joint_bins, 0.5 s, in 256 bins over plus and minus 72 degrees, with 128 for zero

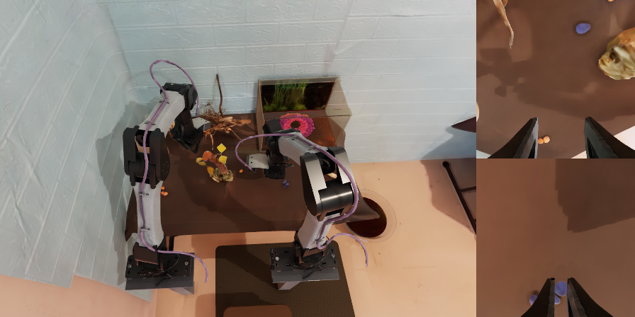R joints 13 97 58 -45 -3 -70, 295 -155 59, 8 7 -99, 99 -12 7, 9. L joints -12 128 114 -84 4 25, 386 132 114, -16 -4 -99, -59 -79 13, 34. Camera -166 -25 930, 52 -1 -85, -5 -100 -2

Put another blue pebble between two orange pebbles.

140 150 156 126 121 161 6 139 77 37 190 115 49 97
